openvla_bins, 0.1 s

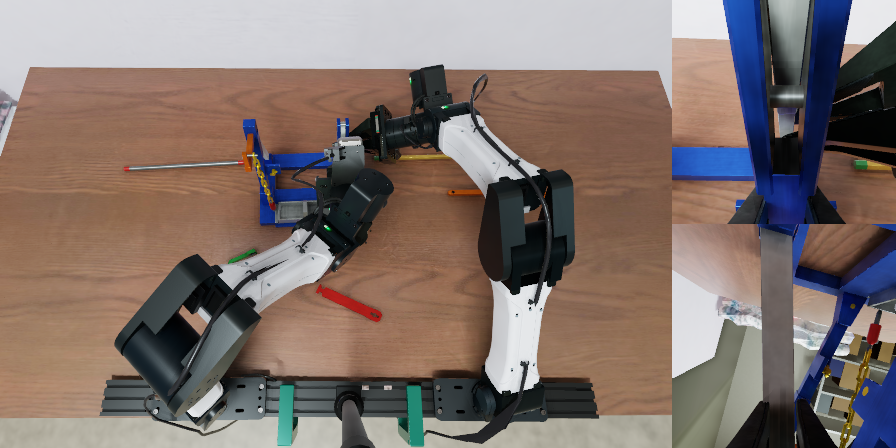R 22 -161 774, -91 10 39, 8 99 -7, 13. L 13 -114 743, -4 -70 71, 100 -4 2, 16. Camera 796, 1 -34 -94

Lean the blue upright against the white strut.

128 128 128 128 128 128 0 128 127 128 127 128 128 0
